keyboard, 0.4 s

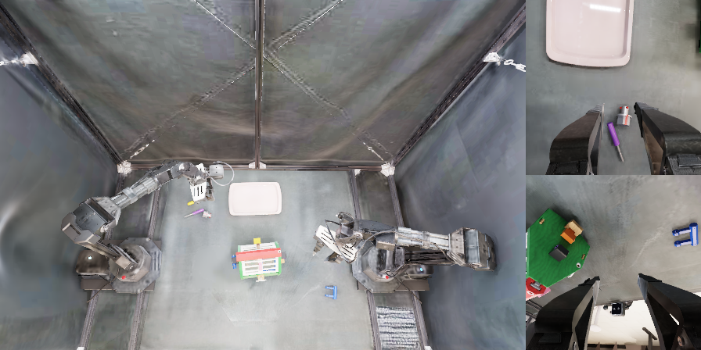R 228 1070 214, -33 93 -16, 82 20 -53, 37. L -167 1105 451, 43 90 -9, 14 -17 -97, 30. Camera 1243, 2 90 44, 100 -3 0

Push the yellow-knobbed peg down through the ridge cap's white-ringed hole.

R> d5 r1 w3 i3 q6 l3 L> a41 f20 w8 i3 q5 l3 x1
